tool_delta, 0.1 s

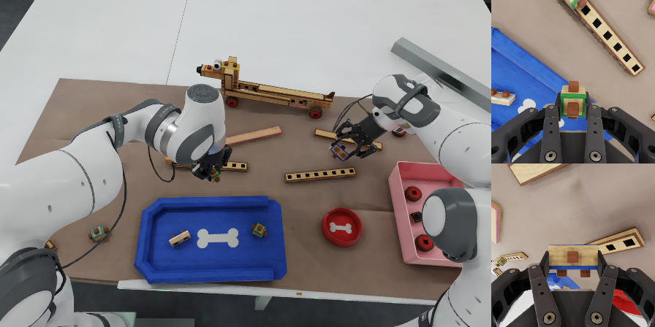R 344 895 588, -55 83 -12, 72 39 -57, 64. L -83 839 460, -1 100 -3, 76 2 65, 32. Camera 975, 2 86 51, 100 -2 0

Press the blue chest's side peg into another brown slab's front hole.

R497512490494510489461 L462480500498502490468
